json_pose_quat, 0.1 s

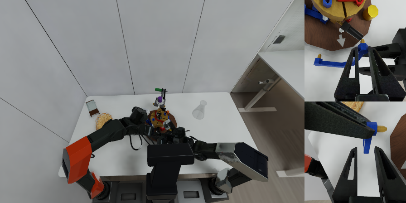R 222 23 159, 48 81 -35, 63 -59 -51, 22. L 241 29 190, 35 -54 -76, -48 -80 35, 13. Camera -75 21 831, 62 0 -79, -3 -100 -2
{"right": {"position": [0.222, 0.023, 0.159], "rotation": [0.411, -0.799, -0.187, -0.398], "gripper": 0.022}, "left": {"position": [0.241, 0.029, 0.190], "rotation": [0.244, 0.918, -0.197, 0.241], "gripper": 0.013}}

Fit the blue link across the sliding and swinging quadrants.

{"right": {"position": [0.225, 0.026, 0.156], "rotation": [0.409, -0.799, -0.190, -0.397], "gripper": 0.021}, "left": {"position": [0.241, 0.030, 0.190], "gripper": 0.000}}
